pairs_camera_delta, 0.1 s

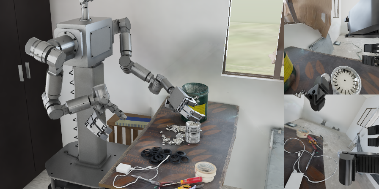R -121 139 1503, 88 44 -19, 43 -55 72, 124, tips -60 -28 152, -103 -170 146, -79 -190 142, -6 -90 64. L 281 101 1898, 66 48 58, 58 17 -80, 103, tips -60 58 143, -84 173 130, -62 200 127, -11 105 33. Camera 926, 0 -94 -34

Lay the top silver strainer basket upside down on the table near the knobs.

L: position x=+6 y=+22 z=+3 rotation rx=+0.2 ry=-0.8 rz=+0.1 grip=+2 thumb thumb_x=+0 thumb_y=+0 thumb_z=+0 middle middle_x=+0 middle_y=+1 middle_z=+0 ring ring_x=+0 ring_y=+0 ring_z=+0
